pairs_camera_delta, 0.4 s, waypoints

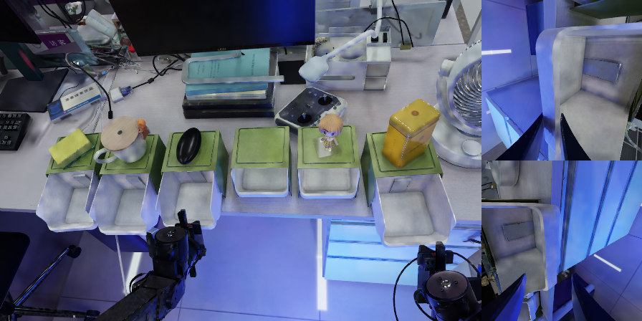R 369 200 719, 12 -35 93, 13 93 33, 45. L -105 164 871, 16 -34 93, -9 -94 -33, 18. Camera 852, -17 -52 -84

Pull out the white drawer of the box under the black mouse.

R: position x=+0 y=+0 z=+0 rotation rx=+0.0 ry=+0.1 rz=+0.0 grip=+1 | L: position x=-1 y=+12 z=-5 rotation rx=-0.3 ry=-0.1 rz=+0.0 grip=-3
